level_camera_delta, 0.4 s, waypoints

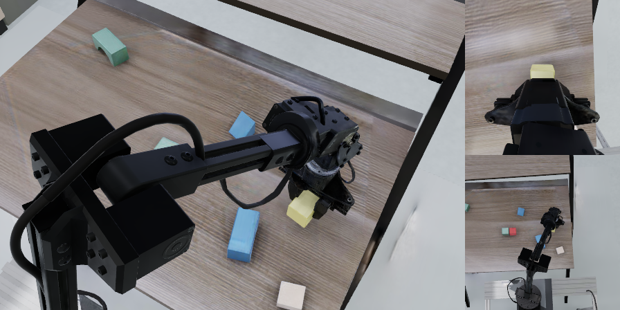R 99 539 274, 0 100 1, 76 1 -64, 30. Camera 592, 0 85 53, 100 0 0

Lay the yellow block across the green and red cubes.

R444480526500549500495
